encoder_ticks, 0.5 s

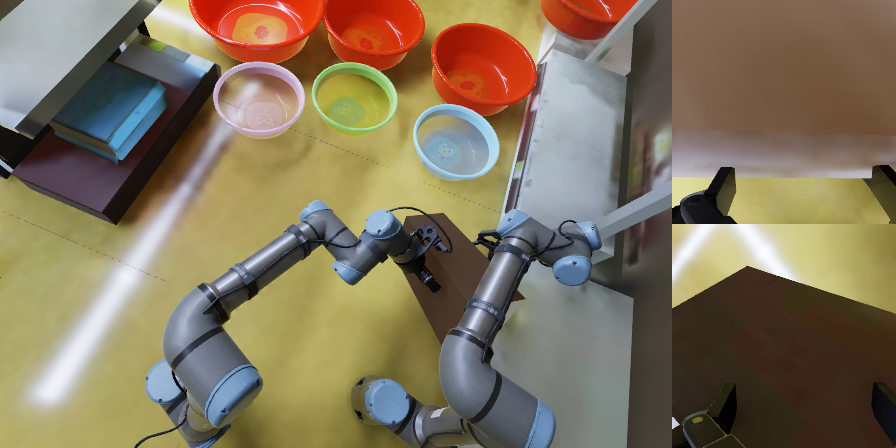R joints -119 -100 -81 -114 124 13, 410 -519 341, -4 65 -76, -78 -50 -38, 88. L joints -132 -110 -79 -58 55 4, 331 -380 346, -15 -64 -76, -77 -40 49, 88. Camera 9 -20 1369, 41 -7 -91, 9 -99 12
692,909,1131,751,3453,2195,88,546,799,1145,1388,2678,2095,88

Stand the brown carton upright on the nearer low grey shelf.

671,917,1150,702,3421,2177,88,521,803,1144,1415,2664,2051,88
